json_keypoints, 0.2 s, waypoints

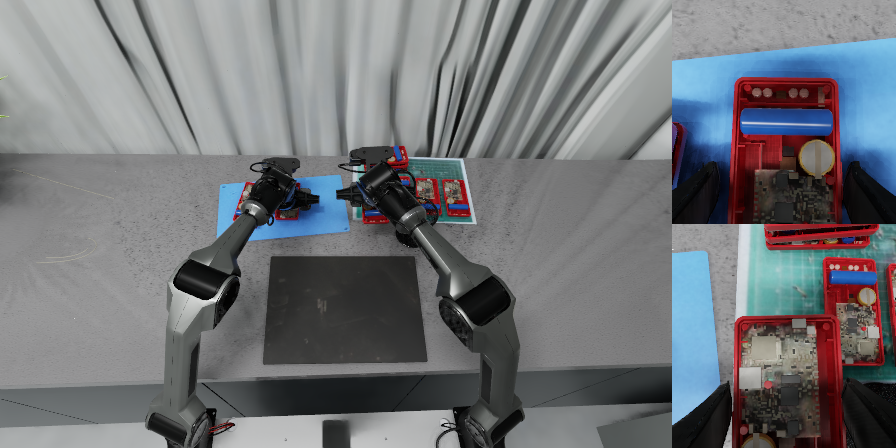R 459 -92 114, 55 -9 -83, -1 -100 10, 60. L 518 124 17, 55 1 -84, 0 -100 -2, 71. Camera -95 18 821, 56 -2 -83, -1 -100 2
{"right": {"points": [392.9, -81.3, 214.2, 458.9, -52.2, 110.4, 458.2, -131.4, 118.1]}, "left": {"points": [452.3, 122.1, 117.4, 517.6, 78.1, 16.0, 518.0, 169.1, 17.6]}}

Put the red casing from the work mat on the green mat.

{"right": {"points": [432.8, -89.7, 216.0, 502.4, -58.8, 117.2, 503.2, -126.7, 120.0]}, "left": {"points": [452.1, 122.0, 117.3, 517.5, 78.7, 16.0, 517.8, 168.4, 17.6]}}
